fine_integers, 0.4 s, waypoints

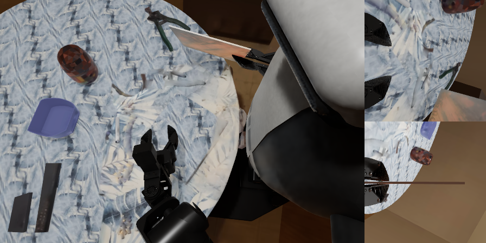R 97 -283 158, 97 -23 -1, -21 -88 42, 4. L 318 -32 81, 15 -83 -53, -94 -28 17, 55. Camera 227 126 784, 3 -26 -96, -99 -10 0
9711,-28262,15837,19476,1921,18236,351,31781,-3228,8093,18860,-12697,8769,5526

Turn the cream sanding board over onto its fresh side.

7946,-27227,10546,16198,8270,15592,0,31775,-3237,8084,18853,-12706,8764,5504
